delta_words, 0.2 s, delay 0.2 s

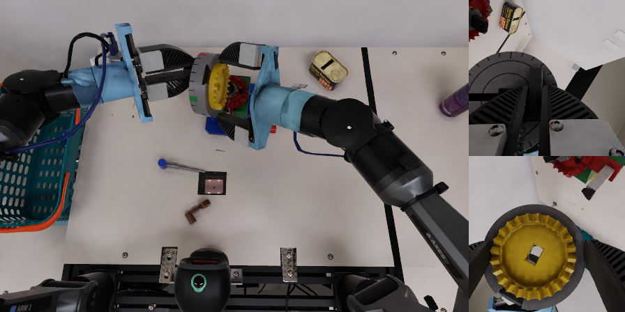R -21 446 260, -67 52 53, -8 66 -74, 92. L -85 422 290, 89 25 37, 1 -84 54, 12. Camera 685, -1 96 29, 100 1 0

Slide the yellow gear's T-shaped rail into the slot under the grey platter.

R right 25 up 11 near 20 tipaway 2 ccw 2 tipright 2 open 1 L right 9 down 7 away 7 tipaway 4 cw 2 tipleft 12 close 12
